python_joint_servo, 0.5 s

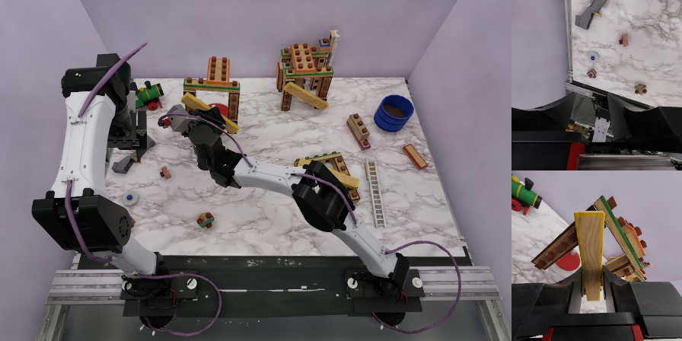R joints 59 142 115 26 48 -44, 453 177 181, 98 20 -3, 17 -69 71, 31. L joints 4 94 103 -89 -16 -2, 276 376 234, 14 28 -95, 16 -95 -26, 65. Camera -107 49 848, 48 -1 -88, -1 -100 0
right.servo_j([1.034, 2.483, 2.008, 0.456, 0.830, -0.768])
right.gripper.move(0.031)
left.servo_j([0.067, 1.644, 1.803, -1.550, -0.284, -0.042])
left.gripper.move(0.065)

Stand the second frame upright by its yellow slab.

right.servo_j([1.082, 2.645, 1.983, 0.839, 0.715, -1.020])
right.gripper.move(0.000)
left.servo_j([0.096, 1.653, 1.852, -1.566, -0.265, -0.008])
left.gripper.move(0.064)
